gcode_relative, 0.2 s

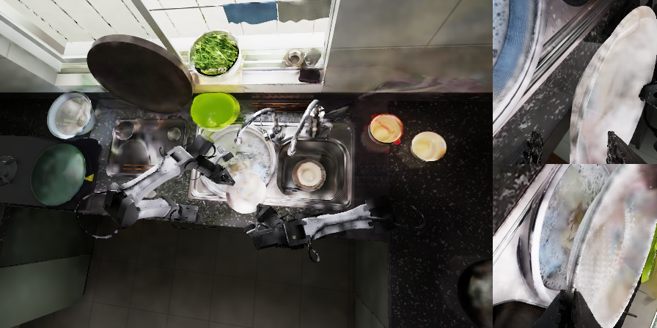R 45 -80 135, 52 57 -64, 41 48 77, 5. L 133 45 132, -35 -72 -59, -26 -54 80, 42. Camera -6 -211 1155, 20 19 -96, 9 -98 -17

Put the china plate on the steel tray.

T1 G91 G1 X0.4 Y-0.3 Z-0.3 A0.0 B0.0 C0.0 S0.4
T2 G91 G1 X-0.3 Y0.1 Z0.0 A0.0 B0.1 C-0.1 S42.4
